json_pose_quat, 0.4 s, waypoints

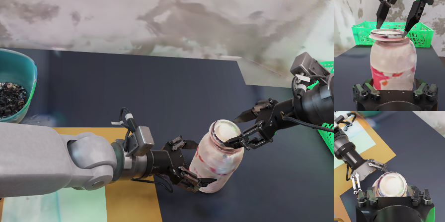R 416 -116 177, 30 43 -85, 83 -56 1, 69. L 405 -99 70, 17 -92 -34, -98 -18 0, 85. Camera -12 204 780, 61 -24 -76, -13 -97 20
{"right": {"position": [0.416, -0.116, 0.177], "rotation": [0.122, -0.849, -0.455, -0.241], "gripper": 0.069}, "left": {"position": [0.405, -0.099, 0.070], "rotation": [0.368, 0.630, -0.523, 0.441], "gripper": 0.085}}

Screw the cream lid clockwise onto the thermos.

{"right": {"position": [0.408, -0.117, 0.171], "rotation": [0.087, -0.908, -0.326, -0.248], "gripper": 0.029}, "left": {"rotation": [0.368, 0.629, -0.523, 0.441], "gripper": 0.044}}
